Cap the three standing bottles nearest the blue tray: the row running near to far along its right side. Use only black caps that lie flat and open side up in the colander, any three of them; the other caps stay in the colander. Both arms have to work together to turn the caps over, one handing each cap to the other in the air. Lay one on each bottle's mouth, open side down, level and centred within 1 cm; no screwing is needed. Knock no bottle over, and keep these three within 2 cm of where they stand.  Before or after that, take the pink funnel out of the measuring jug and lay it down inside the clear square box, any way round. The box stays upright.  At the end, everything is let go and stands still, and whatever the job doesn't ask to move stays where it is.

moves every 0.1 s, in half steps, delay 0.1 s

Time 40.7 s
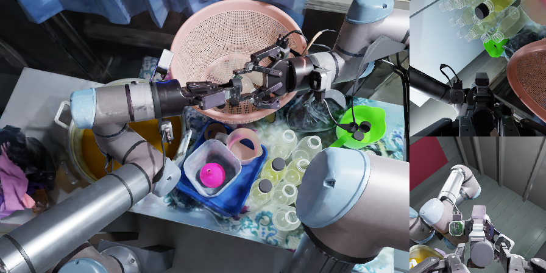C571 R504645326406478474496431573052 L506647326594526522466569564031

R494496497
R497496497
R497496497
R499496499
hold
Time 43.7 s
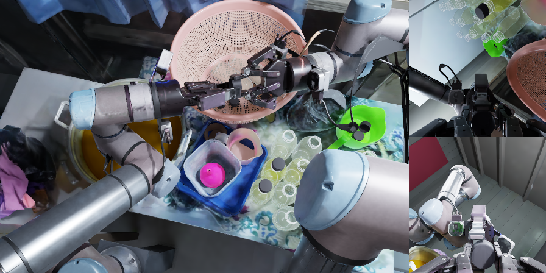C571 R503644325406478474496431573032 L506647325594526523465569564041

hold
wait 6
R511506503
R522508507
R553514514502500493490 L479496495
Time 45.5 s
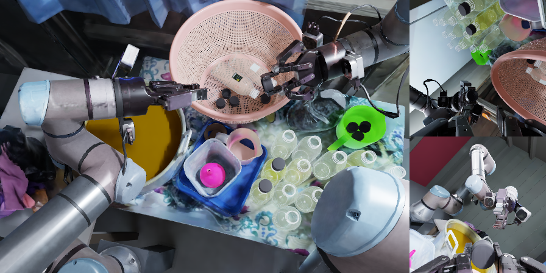C571 R521651328405516472470431565032 L486642324587543524452563561039

R559540487528502401490 L343464524489488597500
R557544483530502397490 L332460526488488603500
R555544480532502395490 L330458528489490594500
R553546478533502394490 L332456526489492583500
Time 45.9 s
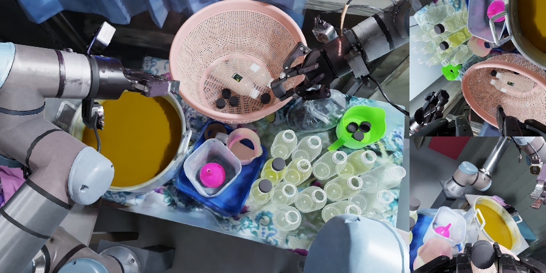C571 R528657327419554476443441558032 L470639327564572526429543555039

R553546475533502394490 L359460521492494559500
R554546473533502394490 L386468518495496539500
R554554470533502394490 L424480512496498522500
R554560467533502394490 L453488508498498513500
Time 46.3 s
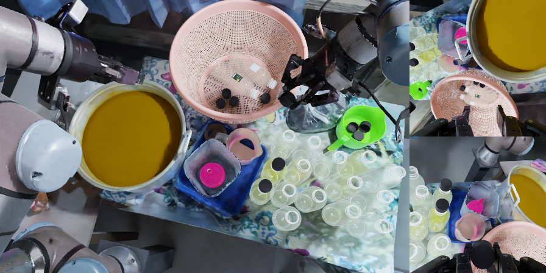C571 R534663323451586484422465551032 L452634330540588525418523552039

R548576464530502408490 L476494506
R543590464526502422490 L487498504
R530586467519502447490 L494500503
R518580472513500467490 L497500503
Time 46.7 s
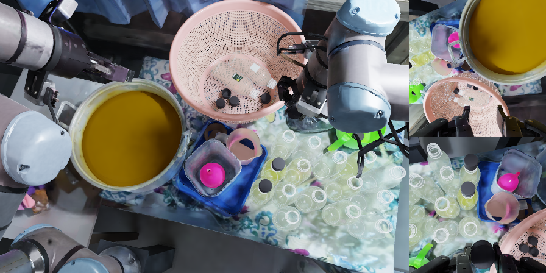C571 R540673319489599496413492549032 L448633331537590525417520551039

R509556481508500482490
R502536487505500490490
R500518492
R499508496
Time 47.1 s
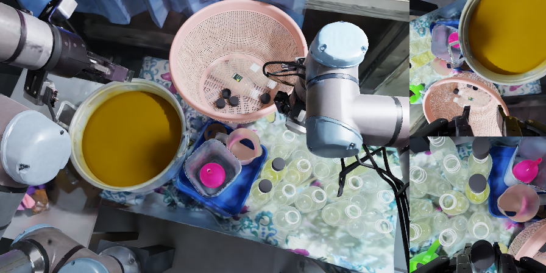C571 R542681316499600499413500549032 L448632331537590525417520551039

hold
hold
hold
hold
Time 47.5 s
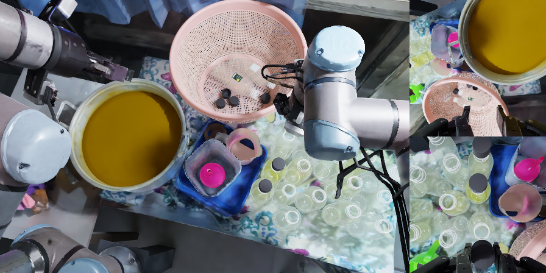C571 R542681316500600500413500549032 L448633331537590524417520551039

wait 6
R497510494
R494518487
R489530483
R487538480
R488542481
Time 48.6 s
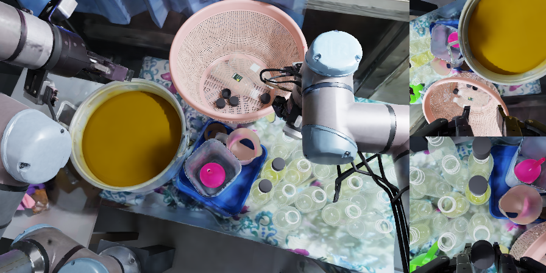C571 R541683315500600500413500549032 L447633331537590524417520551039

R491542484
R493538490
R496532493
R497522497
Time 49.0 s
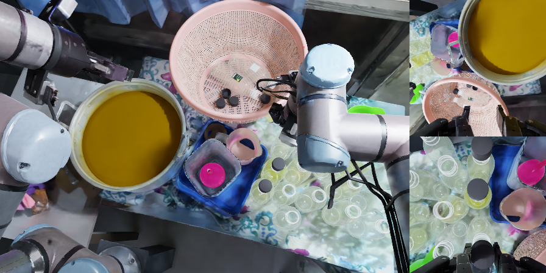C571 R540688313500600500413500549032 L447633331537590524417520551039

R499516499
R500510500
R500508500
R500506500
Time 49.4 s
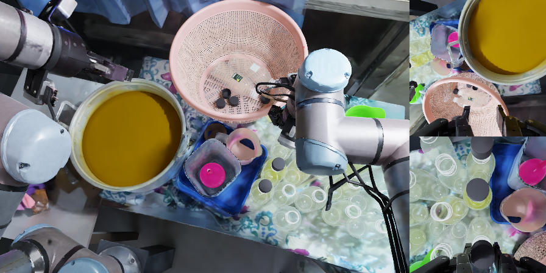C571 R540690313500600501413500549032 L447632331537590524417520551039

R500504500
hold
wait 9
R500500500500500500520
R500500500500500500520
